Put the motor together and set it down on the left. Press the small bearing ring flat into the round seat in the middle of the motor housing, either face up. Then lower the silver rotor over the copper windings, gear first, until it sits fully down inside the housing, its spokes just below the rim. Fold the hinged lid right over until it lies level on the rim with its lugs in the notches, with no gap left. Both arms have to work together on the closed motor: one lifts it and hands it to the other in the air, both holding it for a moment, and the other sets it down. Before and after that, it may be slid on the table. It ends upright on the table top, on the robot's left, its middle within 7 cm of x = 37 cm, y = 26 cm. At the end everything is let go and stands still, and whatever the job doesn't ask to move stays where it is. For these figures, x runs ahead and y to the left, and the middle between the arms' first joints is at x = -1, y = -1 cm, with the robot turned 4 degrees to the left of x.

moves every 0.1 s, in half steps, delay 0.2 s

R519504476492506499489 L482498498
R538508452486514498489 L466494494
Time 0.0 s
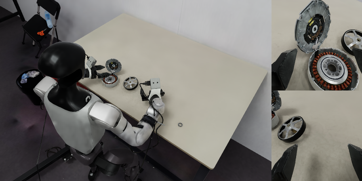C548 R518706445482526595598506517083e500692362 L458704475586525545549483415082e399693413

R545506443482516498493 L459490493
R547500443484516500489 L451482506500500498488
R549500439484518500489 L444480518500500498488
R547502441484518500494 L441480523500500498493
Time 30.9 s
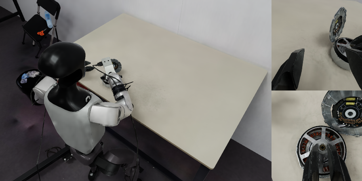C548 R462709471476559577593491536014e487684394 L437699480586524545549483415060e389688414

R500520496
R500514496
R500512496
R500510496
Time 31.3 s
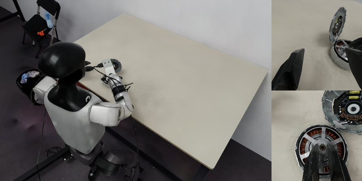C548 R462711471476559577593491536014e487685394 L437699480586524545549483415060e389688414

R500510496
R500510496
R500510496
R500506496
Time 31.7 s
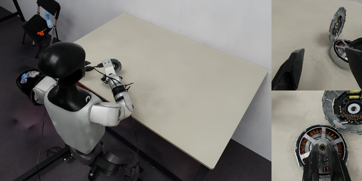C548 R462711471476560577593491536014e486685394 L437699480586524545549483415060e389688414

R498504498
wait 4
R507504493
R514504487
R529504475
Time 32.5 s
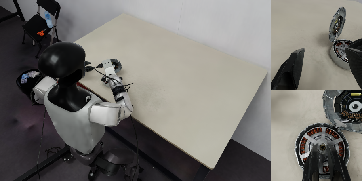C548 R462712471476560577593491536014e487685393 L437699480586524545549483415060e389688414

R544504465
R555504458
R555504456
R553502458
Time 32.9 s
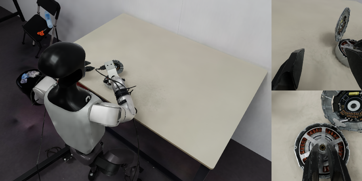C548 R466711467475559577593491537014e490687390 L437699480586524545549483415060e389688414

R547504463
R540504468
R526504481
R524504483
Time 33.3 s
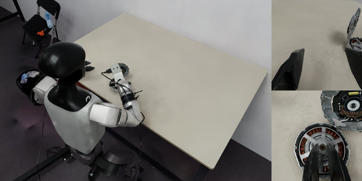C548 R475711460475559577592491537014e497688383 L437699480586524545549483415060e389688414

R524504485
R526504483
R524504485
R524504485
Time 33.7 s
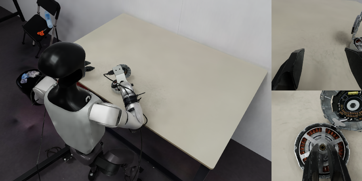C548 R477711458475559577592491538014e499688381 L437699480586524545549483415060e389688414

R524504485
R526504485
R519504488
R515504492
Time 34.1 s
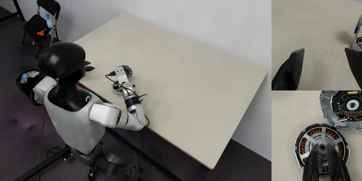C548 R479711456474559577592491538014e500688379 L437699480586524545549483415060e389688414

R513504495
R513504495
R513504495
R510504497
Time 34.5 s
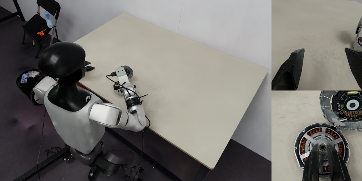C548 R480711456474559576592491538014e501688378 L437699480586524545549483415060e389688414

R508504497
R506504499
R504502498
R504502498
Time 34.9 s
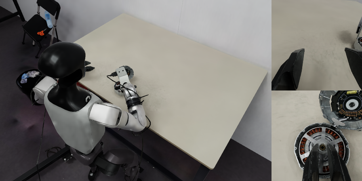C548 R481711455475559576593492537014e501688378 L437699480586524545549483415060e389688414

R502502498
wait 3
R500502500500500500514
R500502500500500500512
R500502500500500500510
R494502499
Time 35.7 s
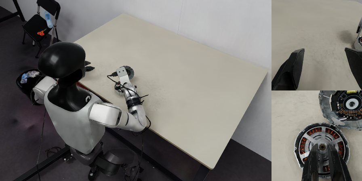C548 R482712455476560577593491536020e501688378 L437699480586524545549483415060e389688414

R494502499
R494502499
R497486494499500506500
R499470488497502510500
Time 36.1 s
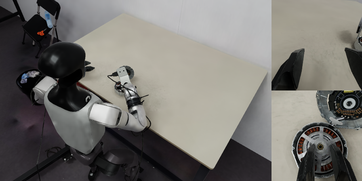C548 R482712455477560577593491535025e501688377 L437699480586524545549483415060e389688414

R504466486493506523507
R505462493496510532507
R506462497497514540509
R504464496497514540506
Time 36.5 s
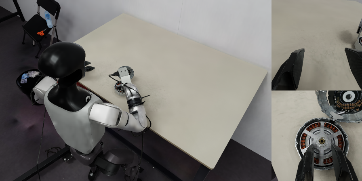C548 R483711452473563573595503532031e501688377 L437699480586524545549483415060e389688414

R502464498499514542508
R504466498497514542506
R506468499497514542508
R506468497495514542506
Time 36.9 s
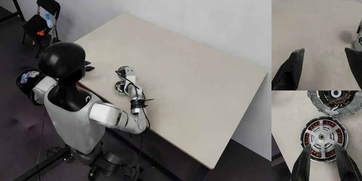C548 R484708450465560572593528523041e500690376 L437699480586524545549483415060e389688414

R508472497495514540508
R507472495495514540506
R509472495495514540508 L525500491500504502500
R507472495495514542506 L548500481499508506500
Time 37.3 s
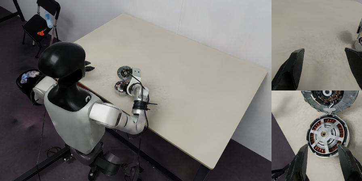C548 R485707448458556572587548514049e499691376 L437699480586524545549483415060e390688414

R508472497495514542508 L571500474501512508493
R507474495493514540506e504500496 L580500471501514508493
R509482495493514540507e510500487 L584502469501514508492
R504486496495514540500 L582502467501512508500
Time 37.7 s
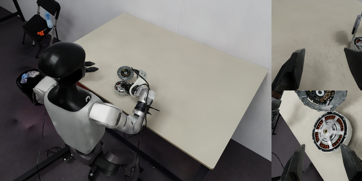C548 R487706445452550572574568503059e497692376 L445699477587526541546484412056e392689415

R502488502501510528500 L557504476501508508500
R506496503501510524500 L551504478501508506500
R504502502499508522500 L548502481501508506500
R506504503499510524500e514498480 L551500480500508504500
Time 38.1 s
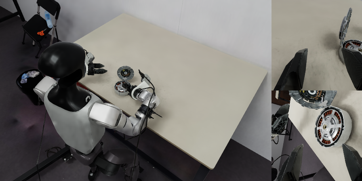C548 R488707443447544573559581494064e497692374 L457699473589529535541486410051e396690417

R505498507502508516500e518494480 L536502486500506504500
R501498506502506514500 L530502487500506504500
R497496510504504515500 L527500489502506504500
R501500506502506514500 L527500489
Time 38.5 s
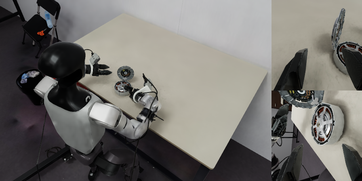C548 R489710442446541574549586488064e499692371 L464699470589532532537487408051e399690418

R505500507503506510500 L525500491
R507502507501506508500 L523498493502504502500
R505500507501506508500 L523498493
R505502507501506508500 L521498492
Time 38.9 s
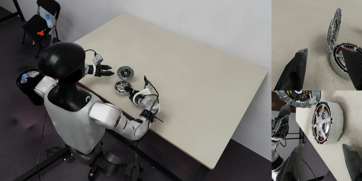C548 R488712441444537574541590486064e499693370 L467699469590533530536488407051e401690419

R505498507503504506500e511494493 L517500494
R505494509e511494495 L513498495
R503490508 L510496497
R499490510 L508496497
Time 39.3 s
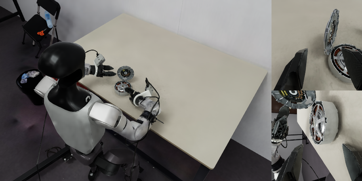C548 R489714441444535575537592484064e499693369 L469700468589534529535488407051e402690419

R501490508 L508496497
R501490508 L506496497
R501490508 L506496497
R503492506 L504496498
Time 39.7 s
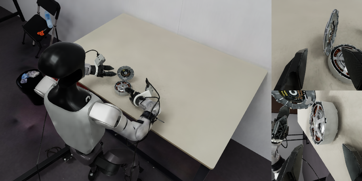C548 R489714441444535575536592485064e500692369 L470699468590534529535488407051e403690419

R502492504
R500496502
hold
hold
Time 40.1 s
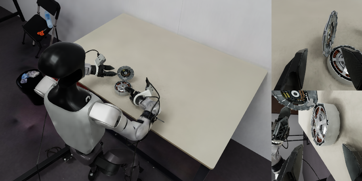C548 R489713442444534576536592485064e500692369 L470699468590534529534489407051e403690420

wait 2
L516506504
L529512507
L539520513
L537524514
L529516495504502502489
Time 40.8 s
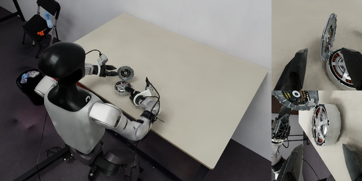C548 R489713442444534576536592486064e500692369 L475700468590533529534489407051e406690420

L519508478506504505489
L507498473519508506492
L501496476529510509500
L496496485539514513489
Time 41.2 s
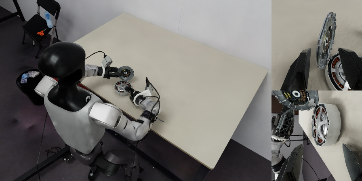C548 R489713442444534576536592486064e500692369 L479702466590534528532493406040e408690421

L495494491541516513489
L495492493541516513492
L495494491541516513500
L493494487541516513500
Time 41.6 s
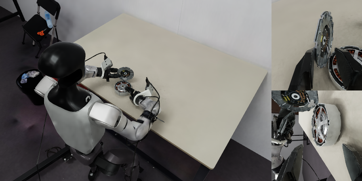C548 R489713442444534576536592486064e500692369 L478701465589534529526514404030e405690420

L494494485541516513500
L494496483541516513500
L496496483541514513500
L496500479541514513500
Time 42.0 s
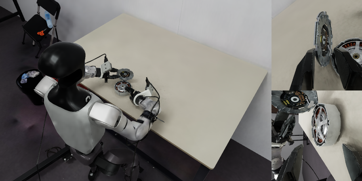C548 R489713442444534576536592486064e500692369 L477700463589535529515538409028e401689420

L495502477541514513500
L495508475541514513500
L495510475541514513500
L495512475541514513500
